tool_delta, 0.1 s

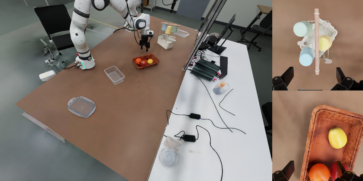R 148 738 1119, 8 97 -23, 61 -23 -76, 88. L 451 452 1500, 0 100 0, -34 0 -94, 88. Camera 868, 6 81 59, 100 -7 0

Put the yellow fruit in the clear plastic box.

R517531517509501481501 L500500500500500500501
